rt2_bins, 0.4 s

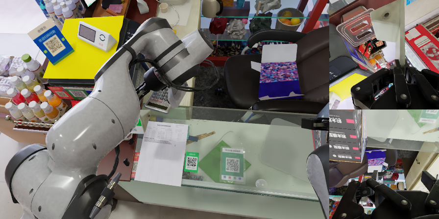R 349 -362 385, 49 -2 -87, 2 100 -2, 89. L 444 233 364, -16 74 -66, -84 24 48, 10. Camera 4 8 1104, 47 12 -87, 6 -99 -11

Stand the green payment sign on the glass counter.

0 128 128 128 128 128 128 0 101 56 83 137 133 136 254
